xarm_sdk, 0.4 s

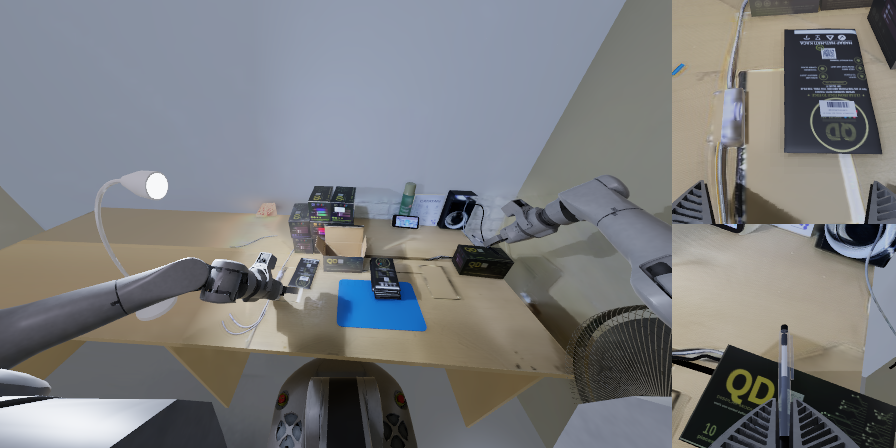R 496 -606 157, 54 1 -84, 19 -98 10, 8. L 355 229 52, 57 -10 -81, -18 -98 0, 110. Base. Camera -114 24 644, 84 0 -54, 0 -100 0
right.set_servo_cartesian([495.8, -606.3, 156.9, 173.0, -31.7, 14.5])
right.set_gripper_position(57)
left.set_servo_cartesian([354.6, 228.6, 51.7, -180.0, -35.5, -10.1])
left.set_gripper_position(779)
base.move(0.0, 0.0, 0.0)

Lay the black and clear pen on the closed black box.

right.set_servo_cartesian([495.1, -607.9, 150.3, 172.9, -31.6, 14.4])
right.set_gripper_position(0)
left.set_servo_cartesian([415.7, 189.9, 43.5, -180.1, -35.1, -10.0])
left.set_gripper_position(796)
